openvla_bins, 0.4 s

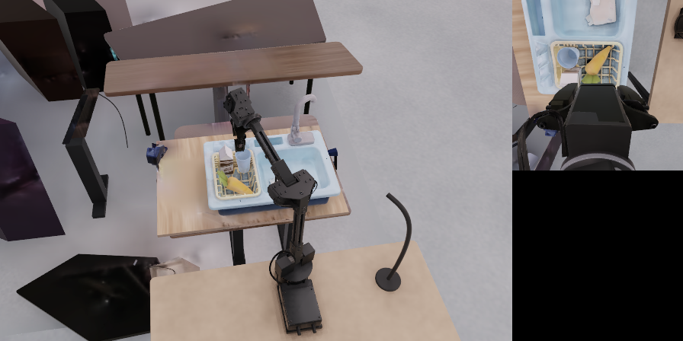R -49 -83 1203, -1 62 78, 17 77 -61, 50. Camera 1146, 1 -64 -77

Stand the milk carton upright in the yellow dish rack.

done
